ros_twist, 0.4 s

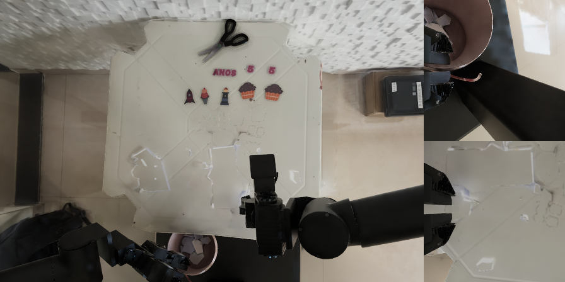R 225 -80 75, 9 0 -100, 8 -100 1, 12. L 3 127 -34, -44 -52 -73, -88 43 22, 10. Camera 315 -4 895, 7 6 -100, 2 -100 -5

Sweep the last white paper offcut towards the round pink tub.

right_twist: {linear: {x: 0.059, y: -0.095, z: 0.024}, angular: {x: 0.02, y: -0.12, z: -0.09}}
right_gripper: {position: 0.012}
left_twist: {linear: {x: 0.000, y: 0.000, z: 0.000}, angular: {x: 0.00, y: 0.00, z: 0.00}}
left_gripper: {position: 0.000}
